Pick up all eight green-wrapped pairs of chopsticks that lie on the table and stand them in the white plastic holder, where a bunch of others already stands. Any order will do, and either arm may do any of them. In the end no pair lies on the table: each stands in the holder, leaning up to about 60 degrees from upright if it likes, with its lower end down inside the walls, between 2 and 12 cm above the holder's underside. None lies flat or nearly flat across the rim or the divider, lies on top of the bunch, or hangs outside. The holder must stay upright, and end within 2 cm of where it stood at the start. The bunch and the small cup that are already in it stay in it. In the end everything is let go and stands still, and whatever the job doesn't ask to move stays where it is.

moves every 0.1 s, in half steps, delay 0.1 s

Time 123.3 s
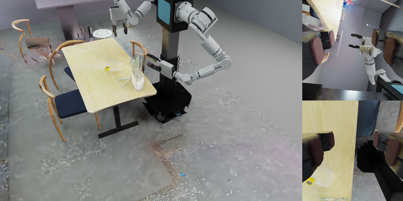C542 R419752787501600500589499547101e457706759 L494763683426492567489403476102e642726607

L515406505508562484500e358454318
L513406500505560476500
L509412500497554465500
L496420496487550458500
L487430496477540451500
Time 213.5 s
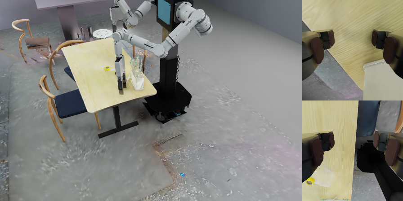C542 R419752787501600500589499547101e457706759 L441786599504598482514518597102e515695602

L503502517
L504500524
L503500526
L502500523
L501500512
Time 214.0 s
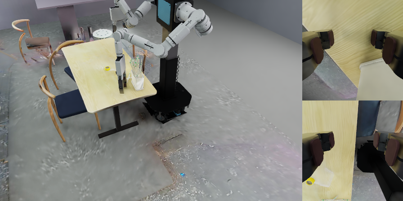C542 R419752787501600500589499547101e457706759 L442787603504598481514519597101e515697603

L500500504
hold
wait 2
L501498503
L501498507
L502498510
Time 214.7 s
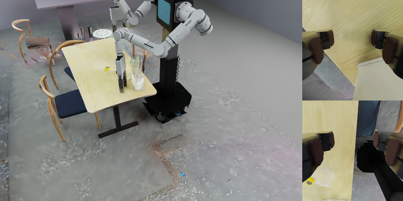C542 R419752787501600500589499547101e457706759 L442787604504598481515518597102e515697604

L502498510
L499500511
L499500506
hold
hold
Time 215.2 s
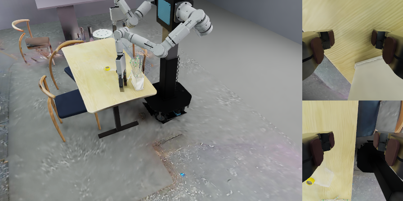C542 R419752787501600500589499547101e457706759 L442786607504598481515518597102e514697605

hold
L496500503500502500500
L492498507500506500500
L488496514500508500500
L486496515500508500500
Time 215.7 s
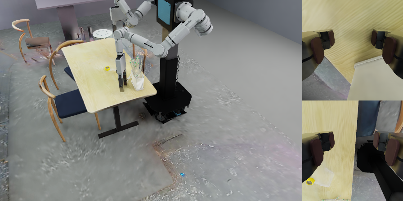C542 R419752787501600500589499547101e457706759 L442786608503598481517518597102e514697606

L485496517500510500500
L484496519500510500500
L484494519500510500500
L484496519500510500500
L483496521500510500500
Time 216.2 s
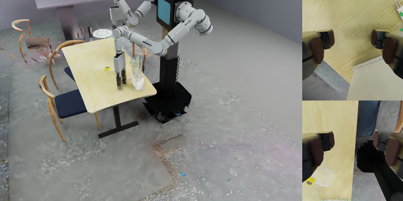C542 R419752787501600500589499547101e457706759 L438786613502598481526518595102e512695609

L485496522500512500500
L486498520501512503500
L486498520501510503500
L486498520502510501500e498506517
L488500516502510501500e498506517
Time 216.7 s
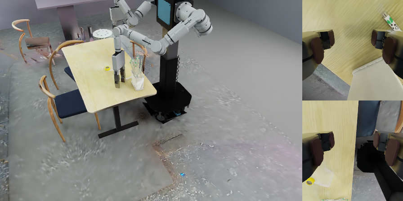C542 R419752787501600500589499547101e457706759 L434785618499598481535518592102e510694611

L494502513
L500500504
hold
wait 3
L495500506499504502500
L492500512499508502500
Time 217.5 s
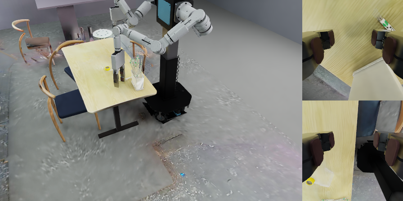C542 R419752787501600500589499547101e457706759 L432785620498598482538518591102e510694613

L493500514500508500500
L492500516500508500500
L491500518502510501500
L491500518502510501500
L492500516499508502500
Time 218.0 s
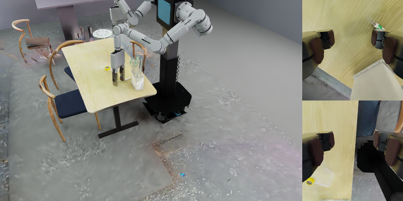C542 R419752787501600500589499547101e457706759 L430785624495598482546518587102e509694615

L492500516499508502500
L494500517502510501500
L494500517502508501500
L496500509e499506511
hold
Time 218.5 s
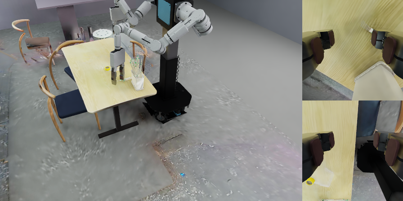C542 R419752787501600500589499547101e457706759 L428784628493598483552518584102e509694616

hold
hold
hold
L500482500
L500464500
L491464509503468508500
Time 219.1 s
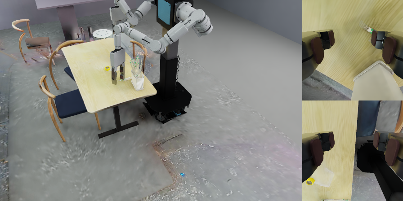C542 R419752787501600500589499547101e457706759 L429783628493598483552518584102e509695617

L482470518506436514500
L480482522509418518500
L480490522510406521500
L484496523513404520500e500506518
L483494525513404520500e497500510
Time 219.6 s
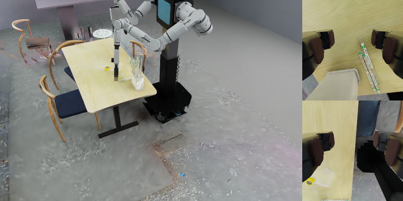C542 R419752787501600500589499547101e457706759 L424777631489598483492516598102e508696623

L480490517510404521500
L480490522512404521500
L484496523516406521500e503510517
L487498522518406522500e504508506
L487496513517406524500
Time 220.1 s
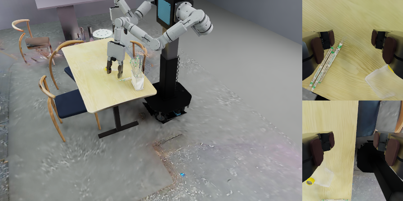C542 R419752787501600500589499547101e457706759 L419774637484597484410492543102e509698629

L489498517519406525500
L494500521522416524500e516532508
L495500520521426521500e516530495
L496504504513452515500
L499508506509472509500
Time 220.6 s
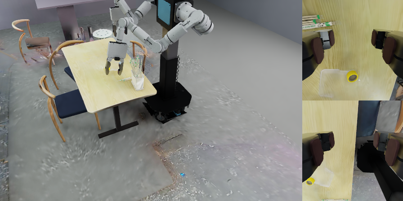C542 R419752787501600500589499547101e457706759 L416774641475595484411471465102e512705631

L501506503504486504500e508510488
L502504501e501502485
hold
hold
hold
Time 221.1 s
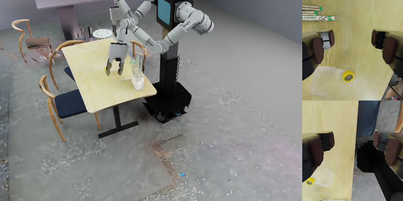C542 R419752787501600500589499547101e457706759 L417776642474595485415470456102e514708630

hold
L489502486
L478504471
L470510456
L467514450e491472455
L471524455e494476454
L477528457
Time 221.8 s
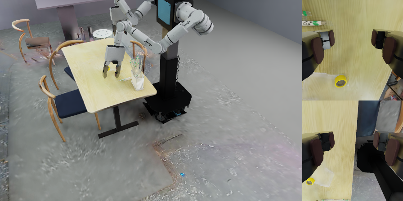C542 R419752787501600500589499547101e457706759 L410778634473595485416469456102e512704625

L489532477
L500530491
L508520502
L513514504e508510488
L525506512e515520487
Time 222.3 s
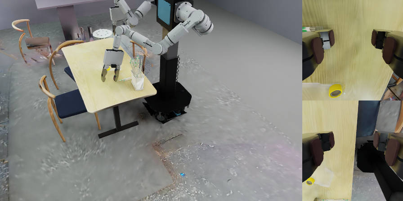C542 R419752787501600500589499547101e457706759 L408784630473595485416469456102e513704622

L538502519
L550502529
L555502529
L556504530
L556504530e535550528
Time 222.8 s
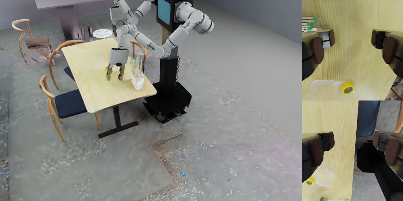C542 R419752787501600500589499547101e457706759 L418784635473595484416469456102e517711621

L556502530e535552537
L556504536
L542504528
L530502520
L516500508e515520528
